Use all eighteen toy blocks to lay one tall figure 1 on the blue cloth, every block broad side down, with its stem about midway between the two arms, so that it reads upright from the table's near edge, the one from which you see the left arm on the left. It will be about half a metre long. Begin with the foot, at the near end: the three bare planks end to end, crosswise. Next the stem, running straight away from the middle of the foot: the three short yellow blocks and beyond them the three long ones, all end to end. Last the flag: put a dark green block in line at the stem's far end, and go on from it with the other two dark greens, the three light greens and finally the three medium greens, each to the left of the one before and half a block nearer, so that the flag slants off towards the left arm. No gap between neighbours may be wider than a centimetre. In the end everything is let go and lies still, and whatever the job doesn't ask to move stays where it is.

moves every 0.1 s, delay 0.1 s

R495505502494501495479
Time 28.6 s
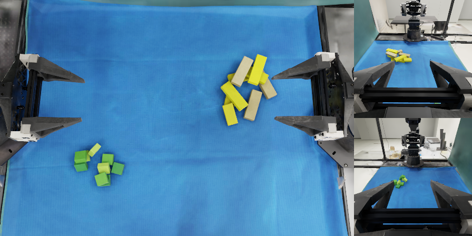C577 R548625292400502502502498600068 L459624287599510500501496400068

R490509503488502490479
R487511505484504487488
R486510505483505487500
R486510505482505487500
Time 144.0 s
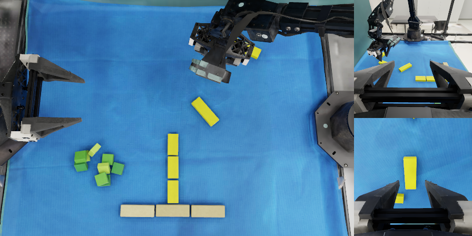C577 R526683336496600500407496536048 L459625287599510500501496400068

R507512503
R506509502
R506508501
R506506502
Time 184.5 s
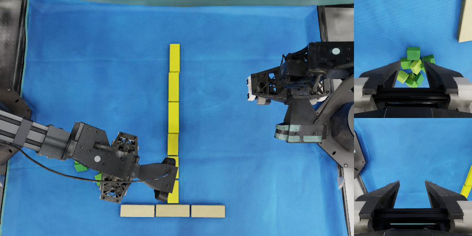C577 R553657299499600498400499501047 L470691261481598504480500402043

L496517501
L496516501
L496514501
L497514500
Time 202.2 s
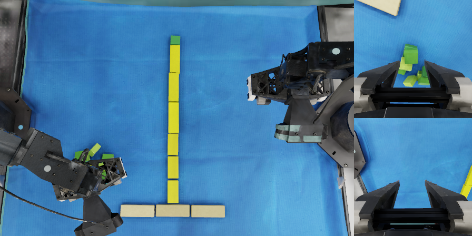C577 R553657299499600498400499501047 L456689251497600500408497462047

L500509501
L500506500
L500506500
L501507500
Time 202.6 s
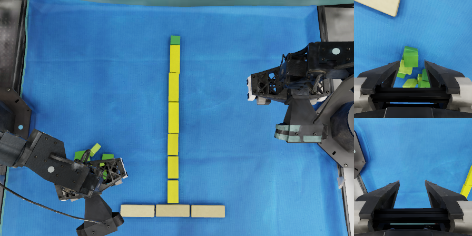C577 R553657299499600498400499501047 L456691251497600500408497462047

L500507500
L500503500
hold
hold
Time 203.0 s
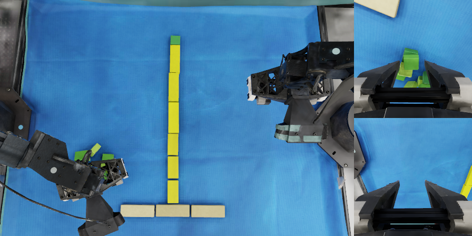C577 R553657299499600498400499501047 L456693251497600500408497462047

hold
hold
L501501500501500500483
L502500501501500500483
L502500500500500500474
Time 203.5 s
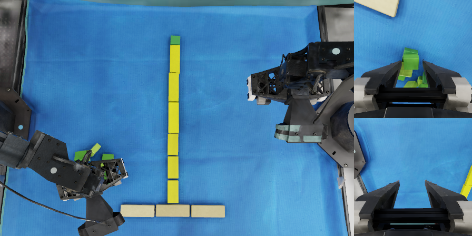C577 R553657299499600498400499501047 L456693251497600501408497462031

L502499500500500500482
L502499500500500500488
L502499500500500500488
L503499500500500499488
L503487500
L502476500
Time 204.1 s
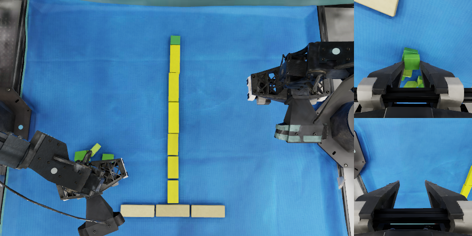C577 R553657299499600498400499501047 L456693251496600502408497462026

L505471513
L510471525498500497490
L512476529498499497490
L512485534498498497490
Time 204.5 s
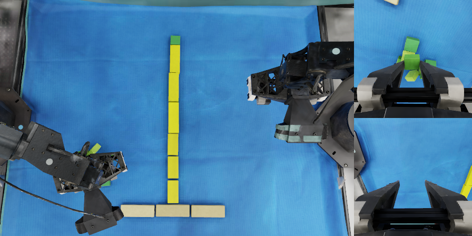C577 R553657299499600498400499501047 L457686258495600502407496462026

L511491536498499497490
L510496538499499497490
L510503537499499497490
L509508532
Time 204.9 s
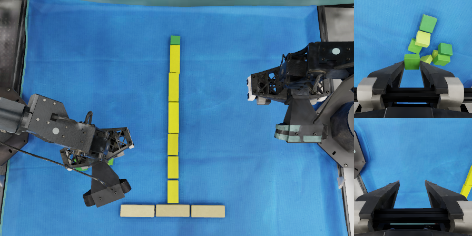C577 R553657299499600498400499501047 L461685270498600500407498462026

L507510527
L504512522
L502508514
L501510506
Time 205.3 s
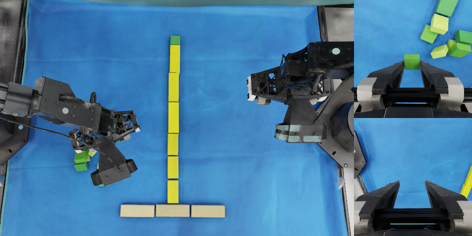C577 R553657299499600498400499501047 L463687278499600500408499462026

L501511502
L501512502
L501511502
L501510502
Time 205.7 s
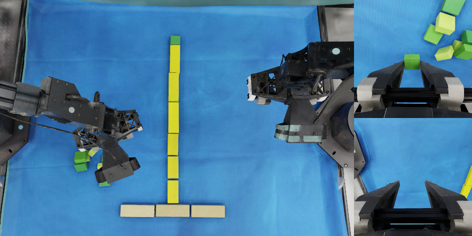C577 R553657299499600498400499501047 L464691278499600500407499462026

L500510502
L501510502
L501508502
L500504502
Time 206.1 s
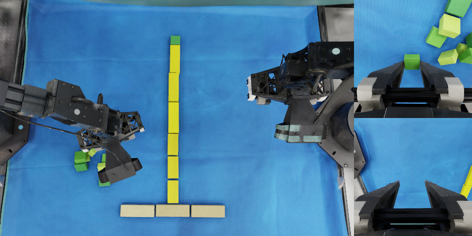C577 R553657299499600498400499501047 L465694278499600500407499462026

L499502502
hold
L499501502
L498501502
hold
